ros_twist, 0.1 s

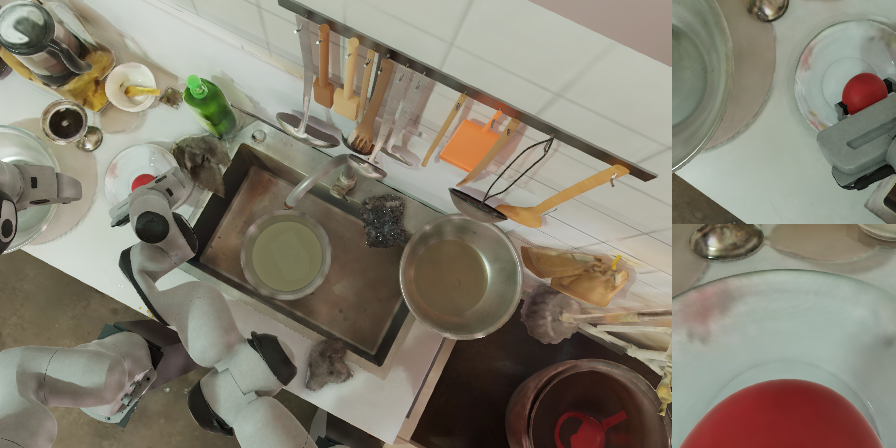R 410 459 243, 27 53 -81, 89 -46 -1, 66. L 279 518 522, 0 0 -100, 58 -82 0, 77. Camera 364 -106 1629, 13 6 -99, 45 -89 0

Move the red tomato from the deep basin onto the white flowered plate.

right_twist: {linear: {x: -0.001, y: 0.001, z: -0.004}, angular: {x: -0.01, y: -0.02, z: -0.02}}
right_gripper: {position: 0.064}
left_twist: {linear: {x: 0.000, y: 0.000, z: 0.000}, angular: {x: 0.00, y: 0.00, z: 0.00}}
left_gripper: {position: 0.078}
